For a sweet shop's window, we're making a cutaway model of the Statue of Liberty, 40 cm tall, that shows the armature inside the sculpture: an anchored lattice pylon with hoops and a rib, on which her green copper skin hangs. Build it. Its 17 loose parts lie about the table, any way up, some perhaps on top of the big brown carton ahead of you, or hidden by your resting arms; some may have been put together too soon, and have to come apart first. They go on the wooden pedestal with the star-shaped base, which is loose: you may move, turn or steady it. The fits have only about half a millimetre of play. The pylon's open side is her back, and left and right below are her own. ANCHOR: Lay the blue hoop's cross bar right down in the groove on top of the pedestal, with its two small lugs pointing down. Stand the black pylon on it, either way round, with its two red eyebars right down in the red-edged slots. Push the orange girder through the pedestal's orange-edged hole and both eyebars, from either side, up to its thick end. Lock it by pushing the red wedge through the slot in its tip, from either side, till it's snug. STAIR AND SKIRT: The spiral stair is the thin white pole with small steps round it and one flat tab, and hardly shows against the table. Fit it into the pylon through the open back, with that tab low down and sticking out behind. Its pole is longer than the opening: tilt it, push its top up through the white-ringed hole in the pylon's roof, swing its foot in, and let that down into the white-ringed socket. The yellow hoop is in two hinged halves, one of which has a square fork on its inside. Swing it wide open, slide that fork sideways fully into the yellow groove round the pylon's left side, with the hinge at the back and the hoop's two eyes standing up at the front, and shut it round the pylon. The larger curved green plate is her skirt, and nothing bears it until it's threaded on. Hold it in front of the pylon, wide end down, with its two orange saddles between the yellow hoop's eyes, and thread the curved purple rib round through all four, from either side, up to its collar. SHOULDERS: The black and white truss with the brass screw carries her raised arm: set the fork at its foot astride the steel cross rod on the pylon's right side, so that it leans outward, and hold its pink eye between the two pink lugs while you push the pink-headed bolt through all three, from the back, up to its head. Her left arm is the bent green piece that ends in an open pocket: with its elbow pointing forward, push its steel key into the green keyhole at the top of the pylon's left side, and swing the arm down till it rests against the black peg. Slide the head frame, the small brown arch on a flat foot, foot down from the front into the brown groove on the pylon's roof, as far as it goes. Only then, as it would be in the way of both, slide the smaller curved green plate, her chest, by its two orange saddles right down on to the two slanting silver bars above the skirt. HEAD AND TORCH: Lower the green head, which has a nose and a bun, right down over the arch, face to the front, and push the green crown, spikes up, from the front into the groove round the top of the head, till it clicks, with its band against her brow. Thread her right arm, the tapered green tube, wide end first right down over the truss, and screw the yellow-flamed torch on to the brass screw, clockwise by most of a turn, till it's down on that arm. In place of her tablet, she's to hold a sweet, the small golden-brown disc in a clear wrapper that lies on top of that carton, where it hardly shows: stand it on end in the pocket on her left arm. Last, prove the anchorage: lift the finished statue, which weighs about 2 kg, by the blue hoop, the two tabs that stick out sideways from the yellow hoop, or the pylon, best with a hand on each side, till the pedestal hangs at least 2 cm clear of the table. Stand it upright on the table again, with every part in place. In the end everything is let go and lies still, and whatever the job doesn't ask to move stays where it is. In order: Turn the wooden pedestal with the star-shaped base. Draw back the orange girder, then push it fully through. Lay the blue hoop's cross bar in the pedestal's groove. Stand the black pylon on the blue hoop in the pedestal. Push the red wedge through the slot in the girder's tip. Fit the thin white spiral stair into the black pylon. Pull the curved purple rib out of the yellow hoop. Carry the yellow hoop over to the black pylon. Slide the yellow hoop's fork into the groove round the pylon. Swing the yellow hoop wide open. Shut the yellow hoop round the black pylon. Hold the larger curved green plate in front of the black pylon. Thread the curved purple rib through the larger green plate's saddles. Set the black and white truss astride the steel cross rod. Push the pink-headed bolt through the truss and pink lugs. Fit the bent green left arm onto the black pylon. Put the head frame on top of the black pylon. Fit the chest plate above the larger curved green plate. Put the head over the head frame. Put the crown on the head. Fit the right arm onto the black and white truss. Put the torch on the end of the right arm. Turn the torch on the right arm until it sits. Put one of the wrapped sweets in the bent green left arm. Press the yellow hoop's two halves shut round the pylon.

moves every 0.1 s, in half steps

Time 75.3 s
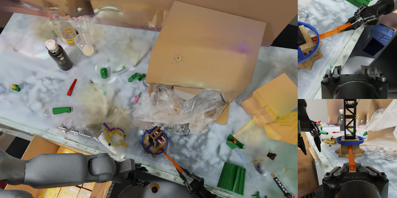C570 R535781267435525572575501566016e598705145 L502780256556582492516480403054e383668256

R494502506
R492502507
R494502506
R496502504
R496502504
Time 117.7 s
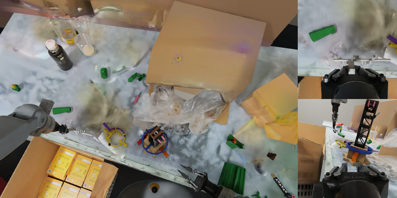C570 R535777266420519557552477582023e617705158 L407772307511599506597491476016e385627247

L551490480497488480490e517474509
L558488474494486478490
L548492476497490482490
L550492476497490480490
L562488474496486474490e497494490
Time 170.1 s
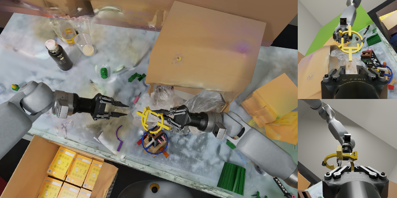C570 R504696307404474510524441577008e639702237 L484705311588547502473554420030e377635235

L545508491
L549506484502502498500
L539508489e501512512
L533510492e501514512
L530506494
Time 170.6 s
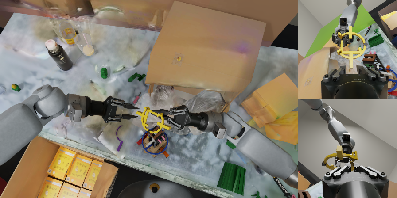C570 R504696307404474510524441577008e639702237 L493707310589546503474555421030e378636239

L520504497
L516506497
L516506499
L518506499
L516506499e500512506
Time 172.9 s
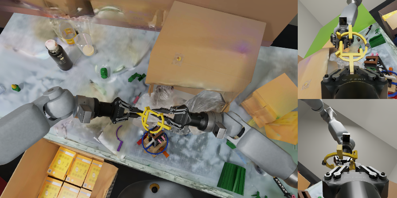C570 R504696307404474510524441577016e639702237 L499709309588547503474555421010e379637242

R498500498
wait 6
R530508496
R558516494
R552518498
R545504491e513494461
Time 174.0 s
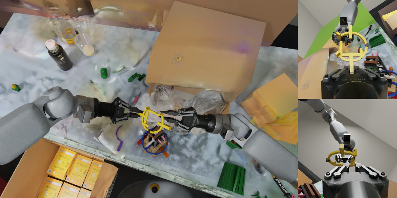C570 R512699305404474510524442577016e642698232 L499709309588547503474555421010e379637242

R547492479e510506443
R547490479
R527492488
R519490489500500500484
R519488485500500500483e502502472
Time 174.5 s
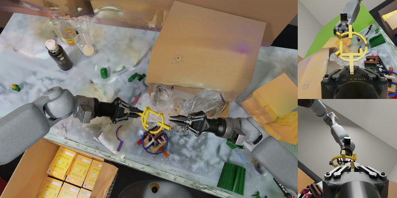C570 R520697301404474510524442578005e644699223 L499709309588547503474555421010e379637242

R519488485500500500491e502504470
R515490489
R511492491
R511494491
R510492493e492520476
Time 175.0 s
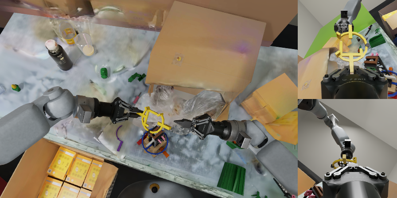C570 R523695298404474510523442578000e645698218 L499709309588547503474555421010e379637242

R510492493e488526475
R510490495
R510494495
R506496496e493512486
R502496498e491516489
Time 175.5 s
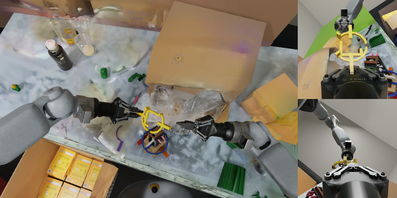C570 R525694297404474510524442578000e643702214 L499709309588547503474555421010e379637242

R502496502
R502498502
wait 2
R480494499
R456490499
R455490489e464558495
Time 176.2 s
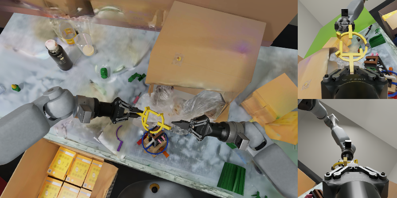C570 R520694297404475510524442578000e641706213 L499709309588547503474555421010e379637242

R467494484e463556485
R488500475
R503506460
R505514456e492506448
R503516456e480518443
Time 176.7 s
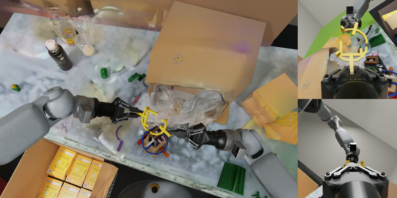C570 R517695289404474510524442578000e636712205 L499709309588547503474555421010e379637242

R499516460
R497518460
R493522460e470524450
R489524463e456534445
R486520473
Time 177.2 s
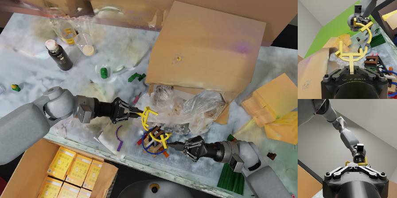C570 R516701279404474510524442578000e630717193 L499709309588547503474555421010e379637242

R486518477
R487516481e462526469
R491508489e460530473
R494504494
R492508495
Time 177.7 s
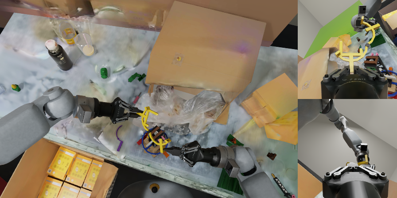C570 R513704276404474510524442578000e623721187 L499709309588547503474555421010e379637242

R491510493e467522482
R493508492e461526481
R494506498
R494508498
R494510496
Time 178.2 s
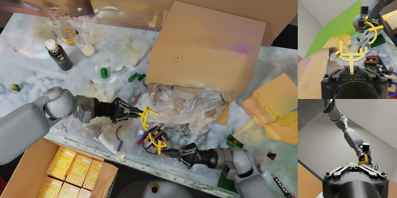C570 R511706275404474510524442578000e617725184 L499709309588547503474555421010e379637242

R496508496e463520485
R498504496e465518486
R500498504
hold
hold
R530500498502502500500
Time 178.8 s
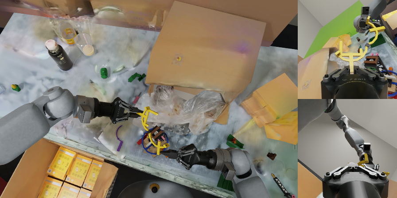C570 R512706274404473510524442577000e612727182 L499709309588547503474555421010e379637243

R560502494
R564508493e506482473 L500500502
R540506523507508489500e471514486 L492530507495506512492
R524498556513518485500 L487558511492512525492
R513492547511514489500 L487550513493510521492
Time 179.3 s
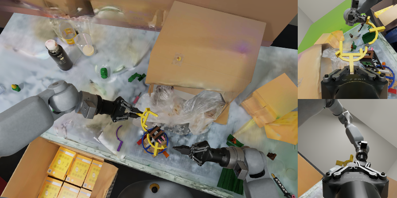C570 R522707279403479516525436572000e611727180 L498716310583555497464549421010e384634249

R503498546511514489500e455534515 L487552515493510521492
R496508558515518485500e439546520 L485564515492512527492e540494561
R497498548513514489500 L487550513493510521492e531502546
R497506548511514489500 L487548515493510521492
R494522561515516485500 L483562515492512527492
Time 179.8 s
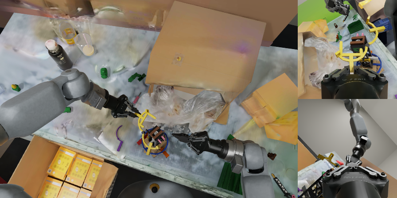C570 R522711292404490527525425562000e601734184 L495730313569570484447535423010e393632262

R495516546511512489500e454528523 L489550513493510521492
R497522544511512491500e455524517 L487548515493508519492
R498534556513516487500 L483556513492510523492
R498532550511514489500 L485552513492510523492
R495534544511512491500 L485552513492510523492
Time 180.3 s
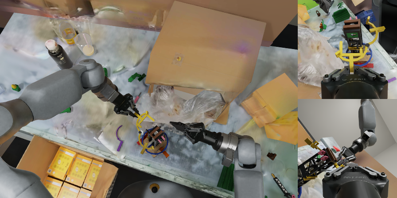C570 R521719305408497538524417550000e591740189 L492743315553581473434519427010e407632275

R495542546509512489500e495504510 L485556513494510523492e551522544
R495540542509512491500e511500509 L485552511493508521492e545524539
R496528522506506494500 L491530509495504512492
R495524516504504496500 L502520502499504508492
R497524520506506494500e521496507 L504520496499504508492
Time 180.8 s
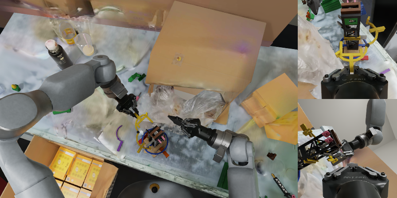C570 R520727313411500546522412542000e590741190 L491752317540585467428507431010e416635283

R499522520504504496500e536490505 L505520490497504508492
R499524512502502496500 L501516492496502506492
R497518512502502496500 L501512492498502506492
R497510510502502498500e534488506 L500512494
R499508508504502498500e551484506 L500510494498502504492
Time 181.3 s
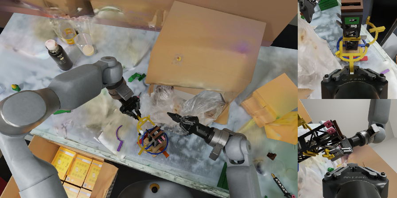C570 R520731317413501549521411539000e595739191 L492755315535587465426503433010e420636285

R498516504 L498510494
R498512504500502498500 L498510494498502504492
R500510506502502498500e530488506 L498510494
R498508506e545484509 L500508494498502504492
R498512500 L496506496
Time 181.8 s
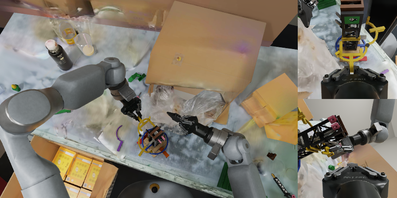C570 R520734318413502550520410538000e603737193 L493756314533587463425501434010e422636286

R498504500 L496504498
L496504500
L496502498
L496502498
L496502498
L496502498
L496502498
L496502498
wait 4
L502500498
L504500494
L505500492
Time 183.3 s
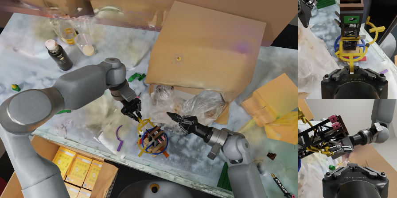C570 R520734318413502549520410538000e603736193 L493757313532587463425499434010e422636286

L508500493
L506498498
L504498498
L504498498
L504498498
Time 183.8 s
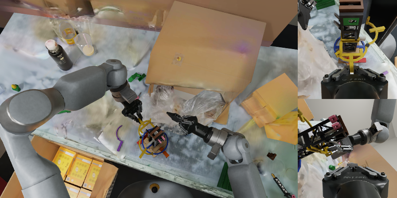C570 R520734318413502549520410538000e603736193 L493757312532587463425499434010e422636286

L506498498
L506498498
L506498498
L506498496
L509498491
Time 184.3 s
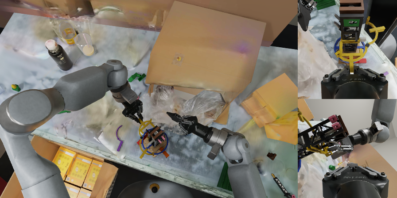C570 R520734318413502549520410538000e603736193 L494757312532587463425500434010e422636286

L511498489
L500500500
L500500500
hold
hold
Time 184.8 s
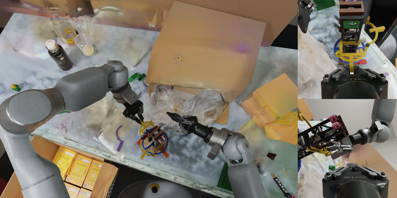C570 R520734318413502549520410538000e603736193 L495757311532587463425500434010e423636286

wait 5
L504500496
L507500491
L507500491
L507500491
L509500489
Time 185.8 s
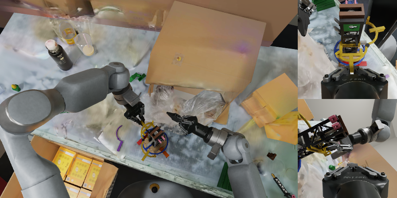C570 R520734318413502549520410538000e603736193 L496757309533587463425500434010e423635286

L507500491
L507500491
L509498491
L507500491
L506500496
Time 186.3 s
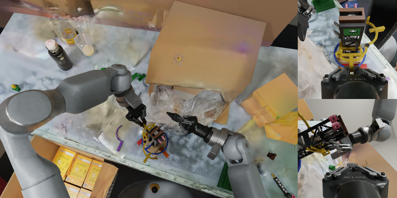C570 R520734318413502549520410538000e603736193 L498757308532587463425500434010e423635286

L504500496
L506500496
L506500496
L504498496
L504498496
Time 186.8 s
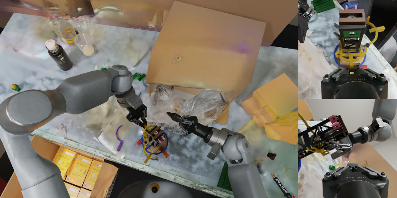C570 R520734318413502549520410538000e603736193 L499757307532587463425500434010e423634286

L506500494
L508500493
L508500493
L506500494
L504498496
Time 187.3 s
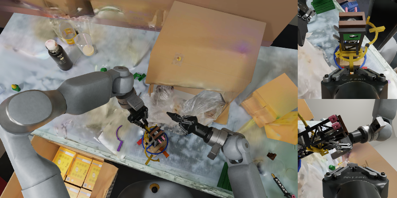C570 R520734318413502549520410538000e603736193 L500757305532587463425500434010e423634286

L504498496
L504500496
L506500496
L504500496
L504500496
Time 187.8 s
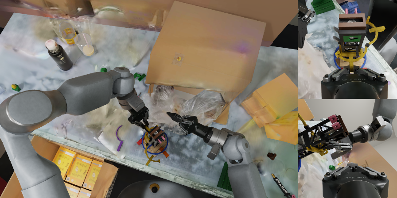C570 R520734318413502549520410538000e604736192 L500757305532587463425500434010e423634286

L504498498
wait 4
R504498470490502503500
R508498441479502510500
R507498427477500510500e546454439
R507498427477500510500e550446440
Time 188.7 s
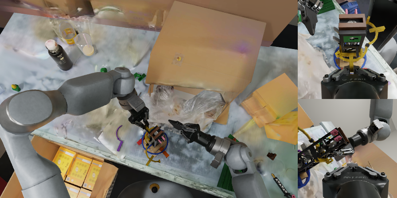C570 R522734308414504550526417550000e609730183 L500757305532587463425500434010e424634286

R505496423477500510500
R505498425477502510500
R505498427477502510500
R505500425473500510500e526438440
R503500436476500508500e525444452
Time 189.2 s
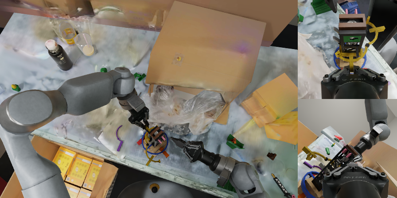C570 R523733290414507551533433566000e615717168 L501757304532587463425500434010e424634286

R499506434474500508500
R497508430469500512500
R497506452478500508500
R493512460478500508500
R489516453469500512500
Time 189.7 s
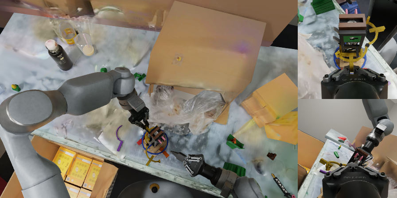C570 R522736278414511549539453579000e618706159 L501757304532587463425500434010e424634286

R482526449463500513500
R479528455463500511500
R486516475478498506500
R486512479482498507500
R486516477478500508500
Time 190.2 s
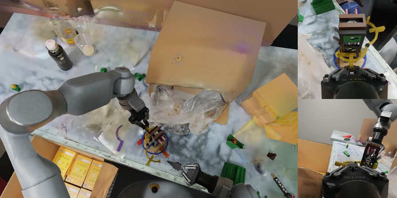C570 R519741270412516546542477588000e619702157 L501757304532587463425500434010e424634286

R486520475476500508500
R491510485486500505500
R493510488490500503500
R493510486488500505500
R493510486488498505500
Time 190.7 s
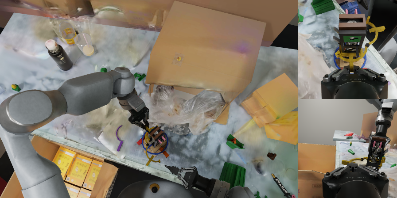C570 R517744266412518543542491590000e619701157 L501757304532587463425500434010e424634286

R495510488490500503500
R495506490492500503500
R493504490490500505500
R493506490490500503500
R495506492492500503500
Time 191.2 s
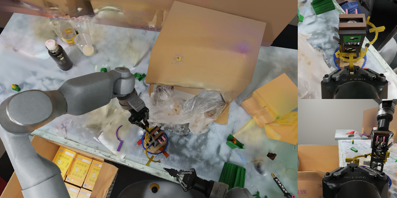C570 R515746264411520542542498591000e619701157 L501757304532587463425500434010e424634286

R498502496
hold
hold
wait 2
R481504511
R462508525
